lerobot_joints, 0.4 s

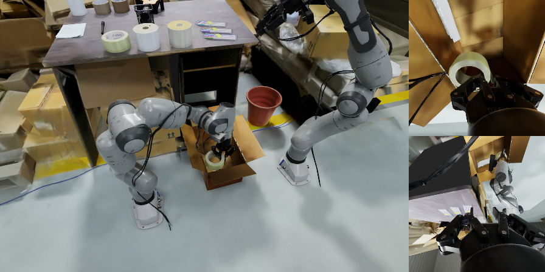R joints 29 -30 3 -77 26 83 -25, 224 -178 829, 23 63 -74, -94 34 0, 58. L joints -47 -5 -32 -132 -17 119 126, 39 7 216, -23 8 -97, -25 -97 -2, 21. Camera -572 286 1195, 62 -18 -76, -27 -96 0
{"right_j1.pos": 28.7, "right_j2.pos": -30.4, "right_j3.pos": 3.3, "right_j4.pos": -76.9, "right_j5.pos": 26.2, "right_j6.pos": 83.3, "right_j7.pos": -25.4, "right_grip.pos": 66, "left_j1.pos": -46.9, "left_j2.pos": -5.4, "left_j3.pos": -32.4, "left_j4.pos": -131.6, "left_j5.pos": -16.6, "left_j6.pos": 118.9, "left_j7.pos": 125.5, "left_grip.pos": 24}

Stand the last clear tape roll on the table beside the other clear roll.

{"right_j1.pos": 30.1, "right_j2.pos": -38.5, "right_j3.pos": -0.6, "right_j4.pos": -80.7, "right_j5.pos": 28.0, "right_j6.pos": 79.5, "right_j7.pos": -26.7, "right_grip.pos": 66, "left_j1.pos": -43.9, "left_j2.pos": -19.5, "left_j3.pos": -29.5, "left_j4.pos": -125.5, "left_j5.pos": -18.4, "left_j6.pos": 100.7, "left_j7.pos": 115.5, "left_grip.pos": 0}
